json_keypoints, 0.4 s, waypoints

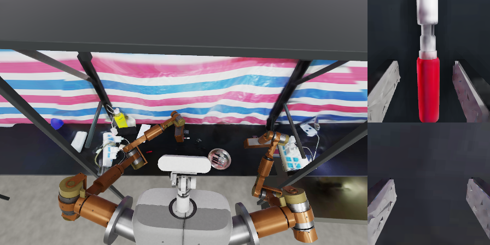R 481 -423 118, 26 0 -97, 12 -99 3, 44. L 581 41 15, 0 -17 -98, -100 -2 1, 33. Camera -132 -15 1280, 55 4 -83, 6 -100 0
{"right": {"points": [450.0, -423.2, 233.6, 477.2, -391.3, 116.6, 484.8, -455.2, 118.7]}, "left": {"points": [581.9, 62.2, 133.6, 554.9, 40.9, 15.6, 607.8, 41.7, 15.2]}}

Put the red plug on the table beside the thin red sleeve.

{"right": {"points": [450.1, -423.4, 233.6, 477.4, -391.8, 116.7, 484.9, -455.0, 118.7]}, "left": {"points": [580.8, 63.5, 148.8, 567.1, 42.5, 30.7, 593.4, 42.9, 30.5]}}
